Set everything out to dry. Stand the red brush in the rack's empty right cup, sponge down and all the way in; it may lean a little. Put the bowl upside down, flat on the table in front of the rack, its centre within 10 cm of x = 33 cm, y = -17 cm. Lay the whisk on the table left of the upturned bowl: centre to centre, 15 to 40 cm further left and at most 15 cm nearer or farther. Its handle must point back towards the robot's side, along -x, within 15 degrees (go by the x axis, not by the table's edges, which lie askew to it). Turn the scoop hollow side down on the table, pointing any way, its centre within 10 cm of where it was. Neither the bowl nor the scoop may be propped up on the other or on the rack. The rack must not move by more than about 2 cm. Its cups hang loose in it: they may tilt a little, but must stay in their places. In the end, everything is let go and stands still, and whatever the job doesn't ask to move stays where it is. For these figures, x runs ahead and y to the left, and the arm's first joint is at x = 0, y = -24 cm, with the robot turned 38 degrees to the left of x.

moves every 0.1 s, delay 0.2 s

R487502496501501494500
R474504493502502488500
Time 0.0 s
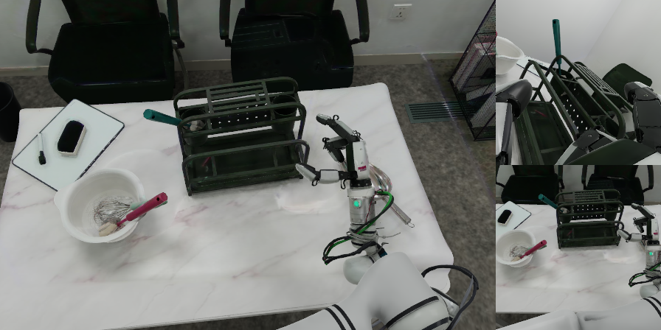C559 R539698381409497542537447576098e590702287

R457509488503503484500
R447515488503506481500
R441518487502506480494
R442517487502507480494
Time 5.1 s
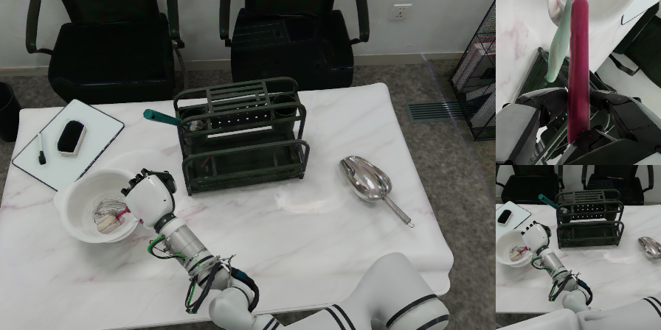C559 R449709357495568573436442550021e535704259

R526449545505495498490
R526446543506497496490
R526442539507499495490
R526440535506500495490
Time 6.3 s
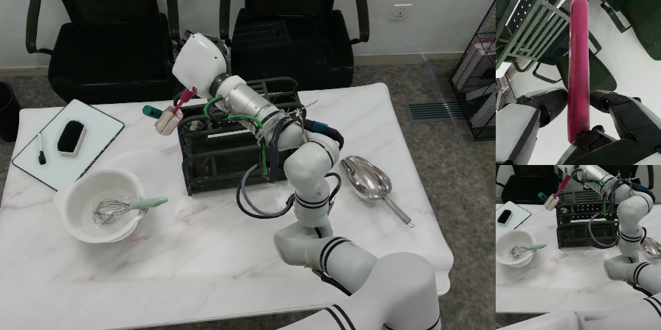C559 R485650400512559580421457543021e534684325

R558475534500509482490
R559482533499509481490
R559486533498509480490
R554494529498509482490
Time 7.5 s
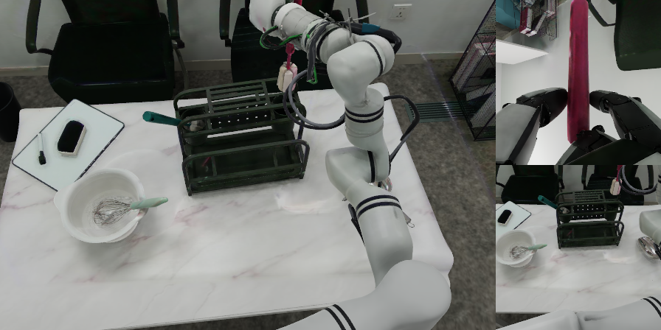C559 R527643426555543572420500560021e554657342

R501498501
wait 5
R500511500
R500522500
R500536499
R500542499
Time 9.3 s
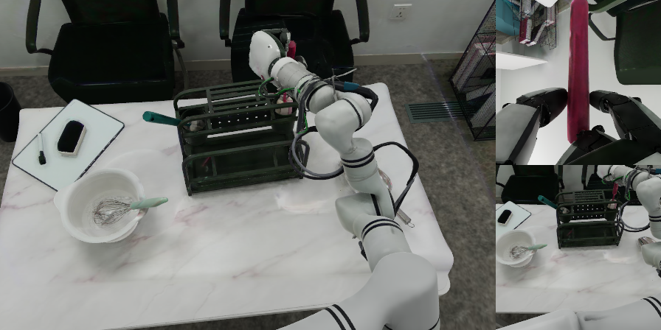C559 R527676426555542572420500560021e562684332

R501520500
R501519499
R501511499
R501504499
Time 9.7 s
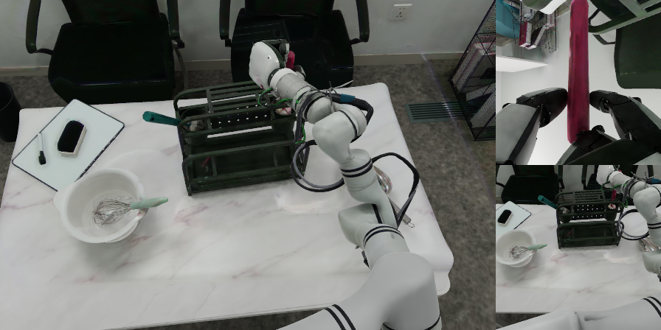C559 R527684426555543572420500560021e564688329

hold
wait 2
R500501500500501499532
R500500500500501500532
R498501499500499500524
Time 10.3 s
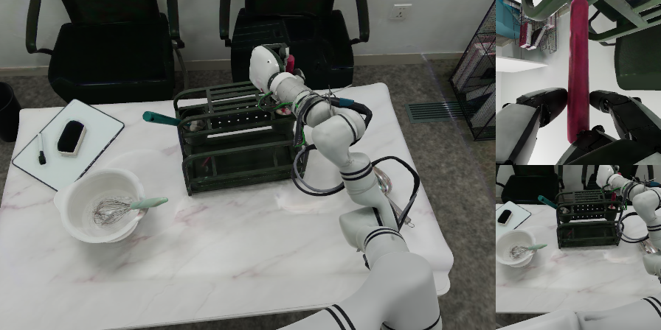C559 R527685426555542572421500561021e565689328

R499500500500500500515
R501500501500501500510
R500500500500500500507
R499501499500500500506
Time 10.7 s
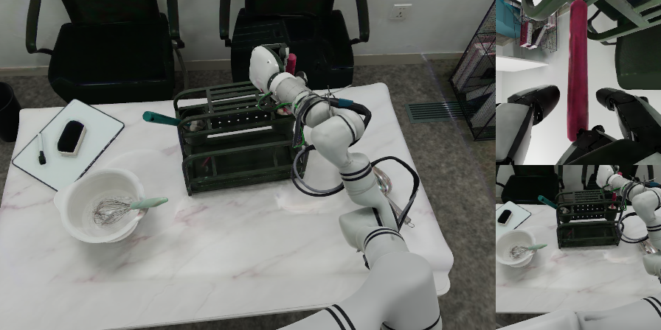C559 R527685426555542572421500561041e564689328

R500500500500500500505
R500501500500500500505
R500500500500500500505
R501500500500500500505
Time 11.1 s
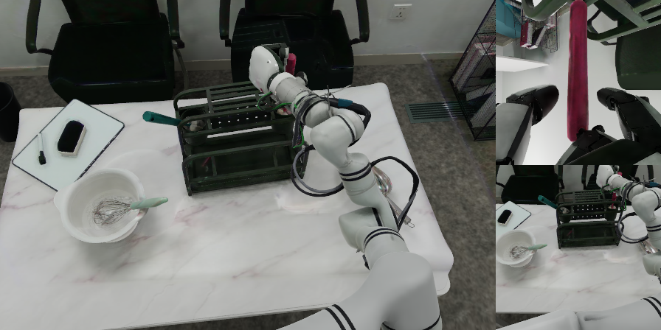C559 R527685426555543572421500561043e564689328

R501500500500500500505
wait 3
R493495492
R486490484
R480486476500500501500
R480485473500502501500
R493497470498513506500
R504509468496522512500
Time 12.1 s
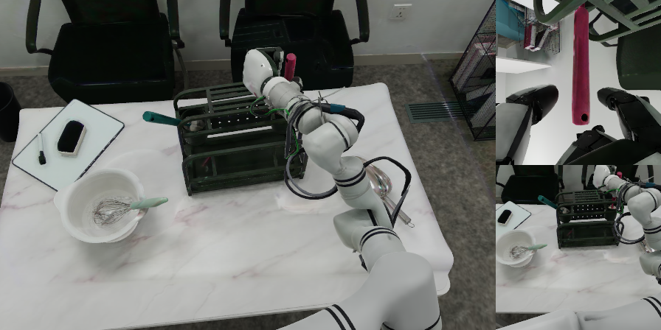C559 R522681417557544569423500563043e559690327

R512521469496524513500
R515527472495525513500
R522532475496526513500
R524533477498526513500
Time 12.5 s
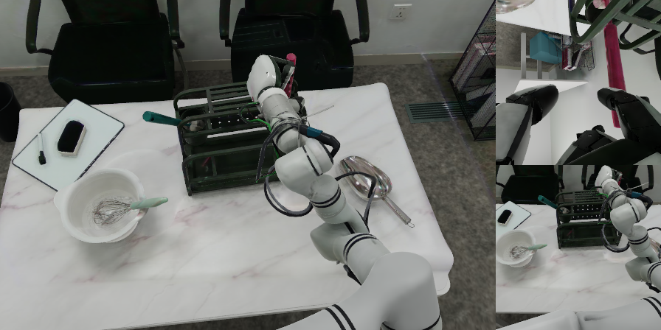C559 R529687406568559542453492588043e548694322

R529537478500525512500
R531539479502524511500
R533542479505522509496
R533543479507521508500
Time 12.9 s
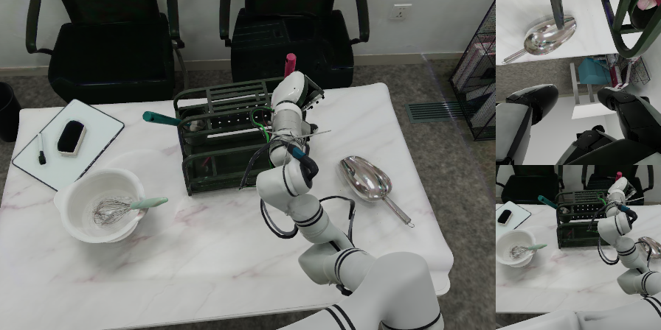C559 R541698399567572519488485598043e544700314

R533545477508519508500
R532545476509518508500
R531546474509518508500
R530547473508517509500
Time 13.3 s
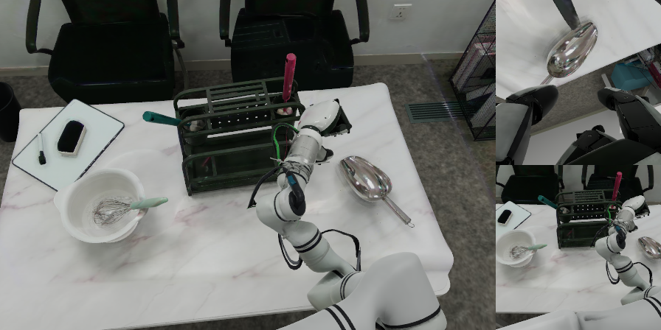C559 R557715390557582510527470592043e549708298

R530549473508516509500
R531549473508516509500
R528547477505513506500
R526543482503510504500
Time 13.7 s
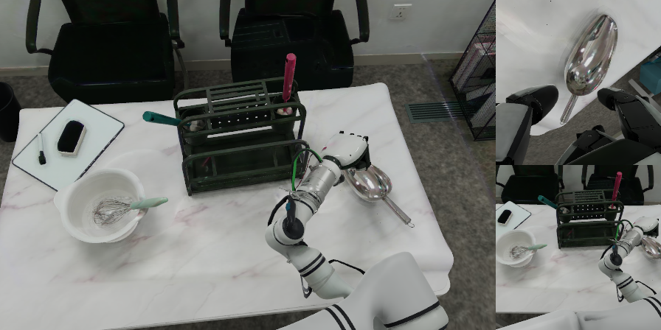C559 R567731382545588511551464578043e554711286

R519532489501506502500
R515523494499503500500
R507510499
R503503499
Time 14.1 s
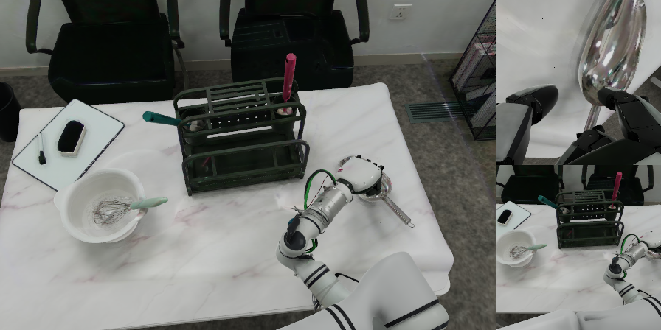C559 R575746377540591510563465569043e557712281

hold
hold
R504508501
R507516502
R511522501
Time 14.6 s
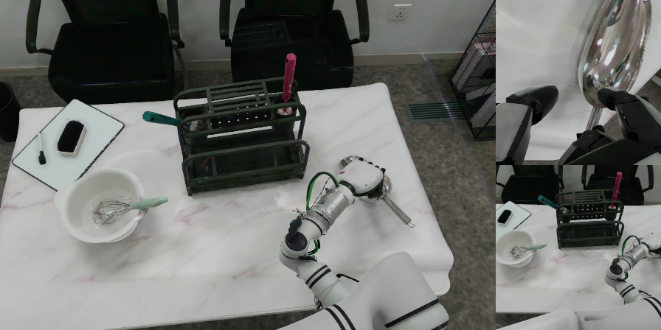C559 R577749377539591511563464569043e558712281

R512524501
R510519501
R508514501
R504506502500500499460
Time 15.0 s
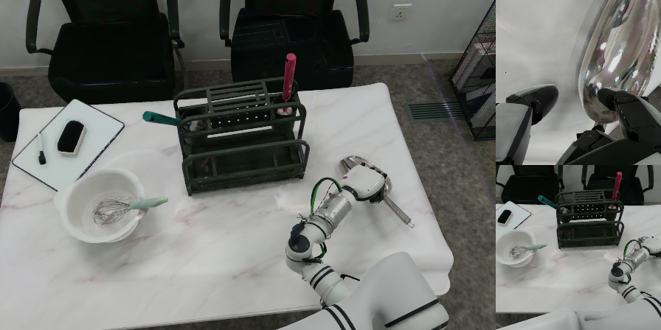C559 R581758377540591510563465569043e560712282

R502502501500500499460
R500499501501500500475
R499499500500500500494
R500499500
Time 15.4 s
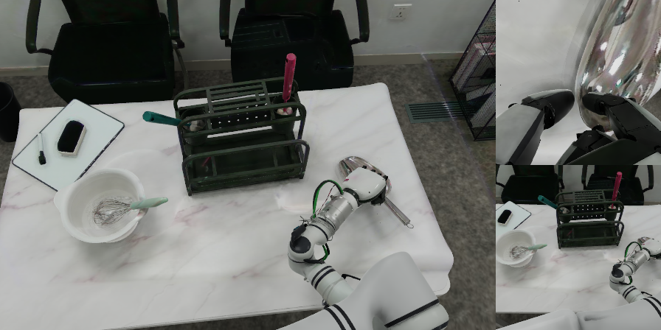C559 R582760377540591510563464569005e560712283

hold
hold
R500486501
R500473500
R500469502
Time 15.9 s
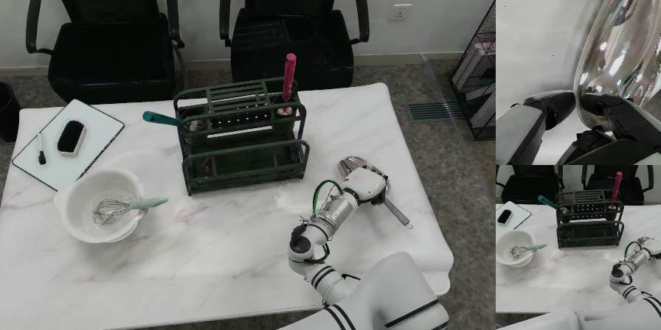C559 R582758377541591508563465570003e560712283

R500475501
R500486500
R500495500
hold
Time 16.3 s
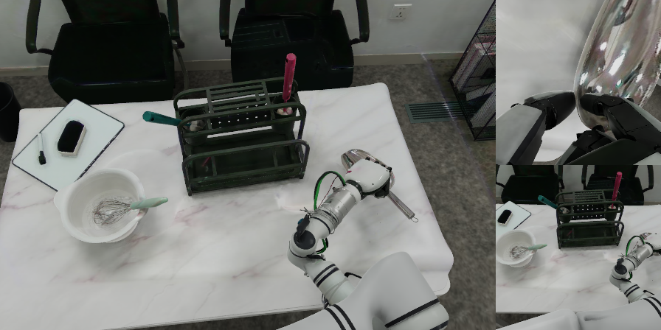C559 R581748378540591510563464569003e561712282

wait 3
R502490500496499495500
R502480500492497491500
R500474504487495486500
R500474505482493480500
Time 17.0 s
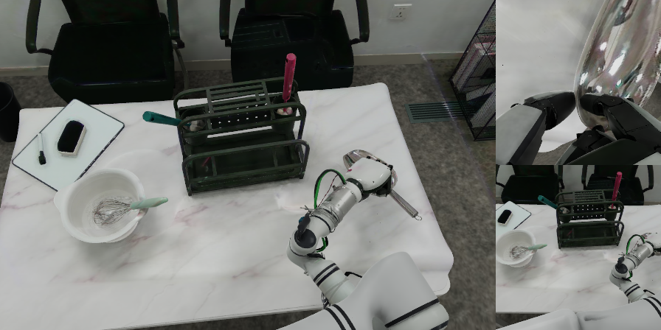C559 R583745377548588504559465573003e560711283

R499476506480492479500
R499479506479492478500
R499481505478492478500
R500484504477492478500
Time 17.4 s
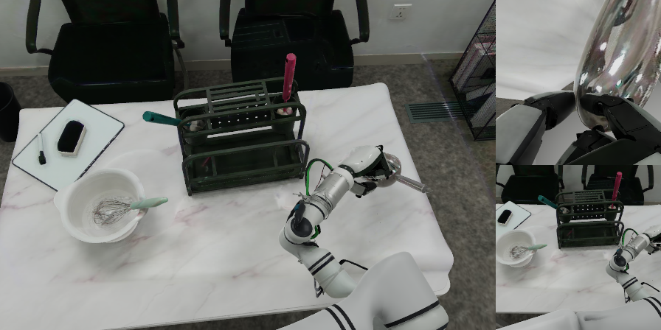C559 R584735377575564486539474588003e558711288

R501486503477492479500
R502488502476492480500
R503490501475493481500
R503491501474494481500
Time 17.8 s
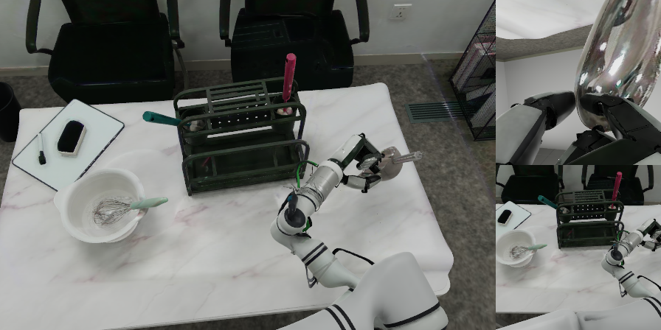C559 R585729378594528480521498598003e556710293

R504494500472494483500
R504498499471493485500
R506502498471493487500
R507504498471493488500
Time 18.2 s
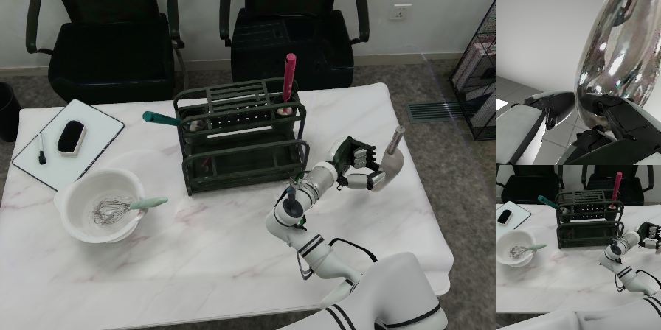C559 R586727378599493487515535593003e555709297

R508505499471491488500
R509506500470489489500
R510508500470489489500
R511507501472489489500
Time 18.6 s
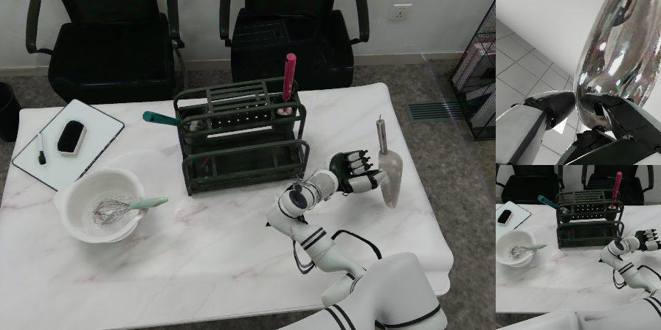C559 R589730378595472511512571570003e556708300

R511510502471487489500
R511511502471487489500
R510515501475489489500
R510518501478489490500
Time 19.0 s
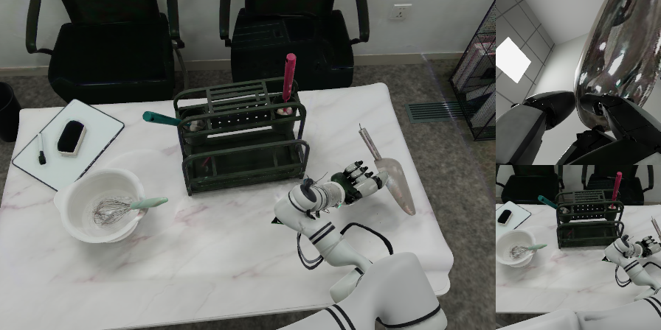C559 R592734379586468540515590540003e560707302

R506521501485493494500
R505520499494498497500
R501520501
R500518501
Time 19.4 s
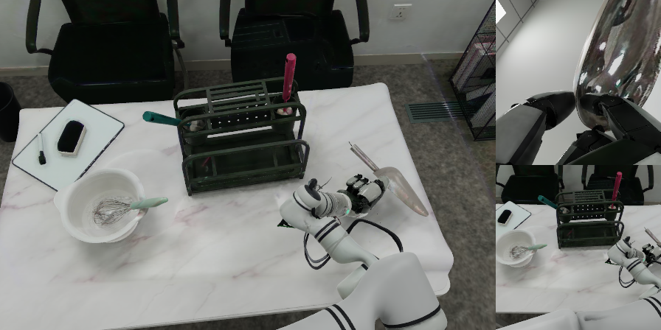C559 R595742379576472558522596518003e563707304

R500511500
R500503500
hold
hold
